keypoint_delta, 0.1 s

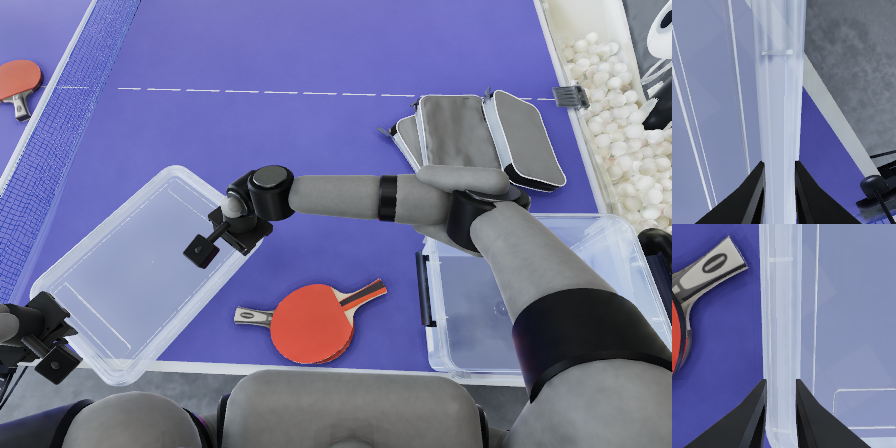R -188 655 253, -16 96 -21, -79 0 61, 17. L -486 657 87, 0 100 1, -61 1 -80, 18. Camera 775, 0 91 42, 100 0 0

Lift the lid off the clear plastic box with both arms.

R469512496489501512516501490 L477512488511500514489500487
